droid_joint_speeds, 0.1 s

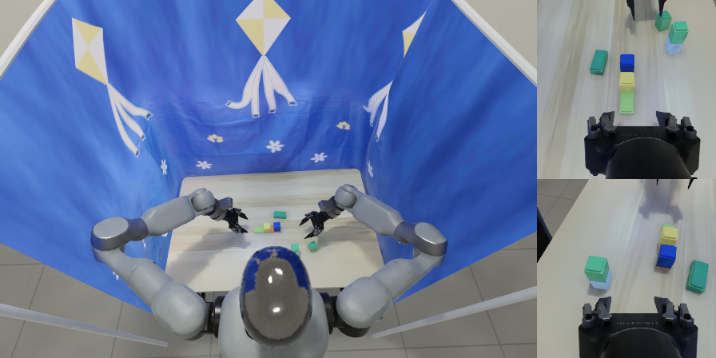R joints 7 35 -69 88 28 -3 -60, 408 -167 75, -14 54 -83, 97 25 -1, 65. L joints -19 -35 84 -97 -49 20 39, 436 92 101, 1 -56 -83, -100 -3 0, 65. Camera -115 21 1384, 53 -2 -85, -3 -100 1

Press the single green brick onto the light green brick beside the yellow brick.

[0.00, -0.18, -0.03, -0.01, -0.11, 0.49, -0.17, 0.35, 0.14, 0.13, -0.19, -0.04, 0.19, -0.01, 0.15, 0.35]
